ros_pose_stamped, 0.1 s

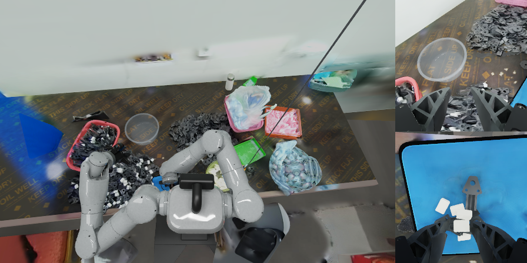R 176 137 45, 0 0 -100, -17 99 0, 35. L 303 381 260, 61 -24 -75, -55 -81 -19, 28. Camera -134 3 1358, 46 0 -89, 3 -100 2
right_pose: {position: {x: 0.1759, y: 0.1369, z: 0.0450}, orientation: {x: 0.083, y: -0.997, z: 0.002, w: 0.001}}
right_gripper: {position: 0.0353}
left_pose: {position: {x: 0.3030, y: 0.3812, z: 0.2597}, orientation: {x: 0.885, y: -0.305, z: 0.352, w: 0.016}}
left_gripper: {position: 0.0284}

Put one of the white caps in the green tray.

right_pose: {position: {x: 0.1748, y: 0.1378, z: 0.0399}, orientation: {x: 0.084, y: -0.996, z: 0.002, w: 0.001}}
right_gripper: {position: 0.0302}
left_pose: {position: {x: 0.3296, y: 0.3594, z: 0.2390}, orientation: {x: 0.871, y: -0.412, z: 0.267, w: -0.020}}
left_gripper: {position: 0.0279}
